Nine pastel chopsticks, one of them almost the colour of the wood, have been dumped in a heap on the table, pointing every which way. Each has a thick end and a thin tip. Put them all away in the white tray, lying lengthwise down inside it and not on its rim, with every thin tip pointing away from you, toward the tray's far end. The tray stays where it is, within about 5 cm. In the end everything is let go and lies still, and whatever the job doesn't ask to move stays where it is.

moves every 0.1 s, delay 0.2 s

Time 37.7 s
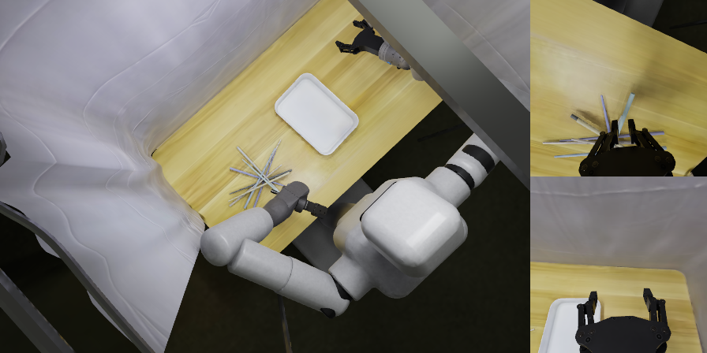C588 R559782369439558554565497576072e672765308 L518848246499600501449500414016e479719219

L501501498499505500500
Le493510491
Le493510491
L503501499
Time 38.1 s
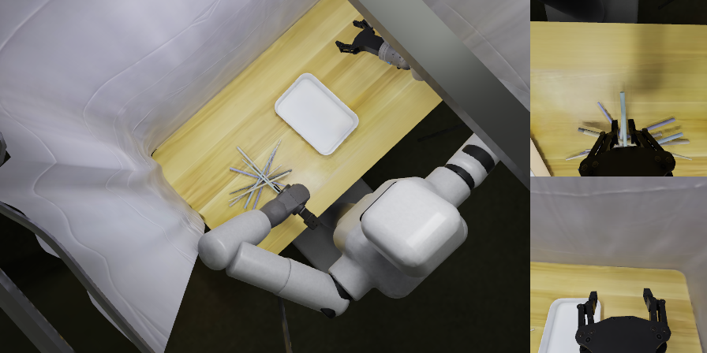C588 R559782369439558554565497576072e672765308 L518848246498600501433499426016e477720217

L502500500
hold
hold
hold
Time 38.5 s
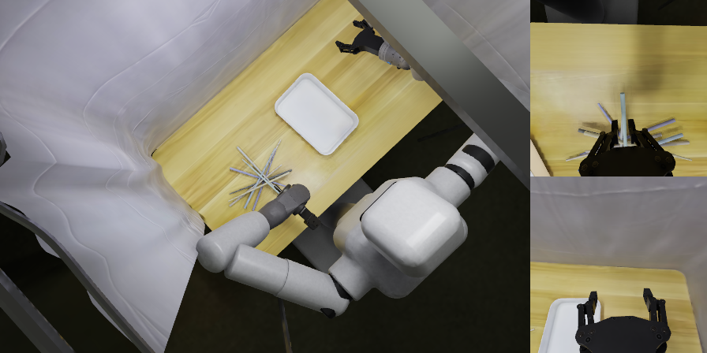C588 R559782369439558554565497576072e672765308 L519848246499600500433500426016e476722215

hold
hold
hold
L501509497
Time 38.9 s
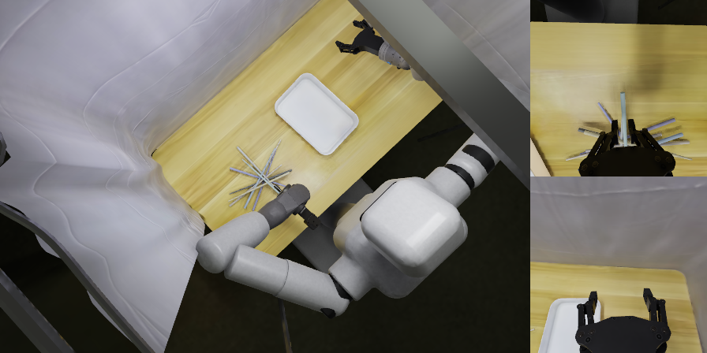C588 R559782369439558554565497576072e672765308 L519849246499600501433500426016e475724215

L502519495500500499500
L502520495e492527492
L500516498e491528487
L502510499
L501507500
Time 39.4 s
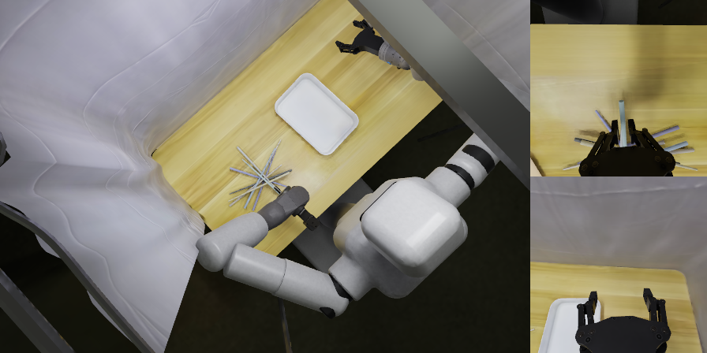C588 R559782369439558554565497576072e672765308 L519855245500600501433500426016e474730214

L500504501500500500494e495515488
L500502501500500500494e493518483
L502502499500499499485
L501501500500500499488
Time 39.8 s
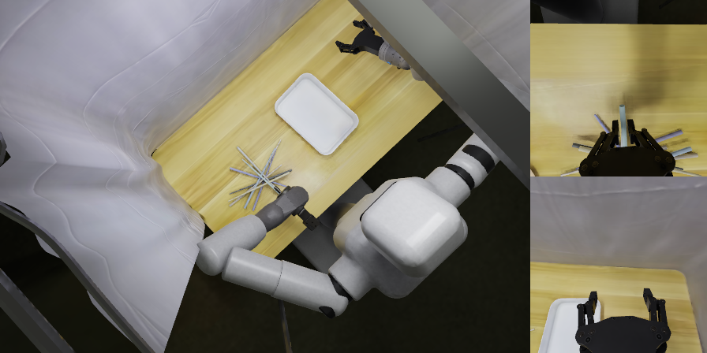C588 R559782369439558554565497576072e672765308 L519857245500600500433500426012e472735210

L499491500500500500493e495507484
L499481501500499500493e494505477
L503468501500499499493
L503459501
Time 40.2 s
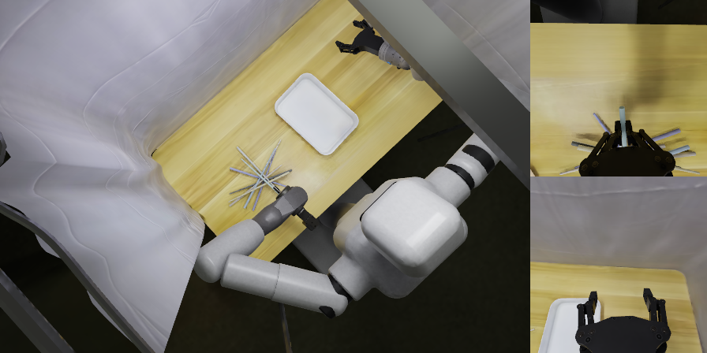C588 R559782369439558554565497576072e672765308 L519853245500600500433500426007e471736205

L500472503e497491485
L499490503e498501491
L501500499
hold
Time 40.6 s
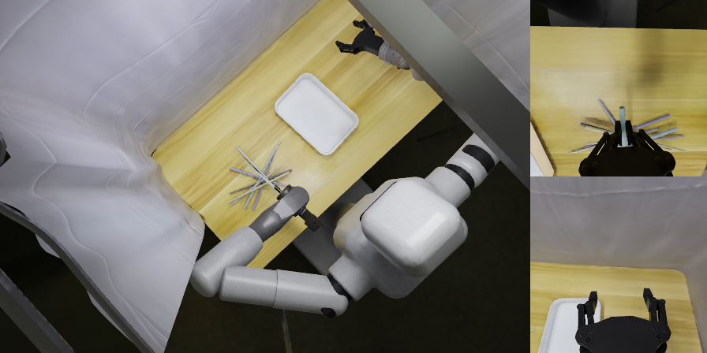C588 R559782369439558554565497576072e672765308 L519843245500600500433500425007e470734199

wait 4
L509500512502500498493
L518500524503500497493
L521500531504500496493
L522500532505501496493
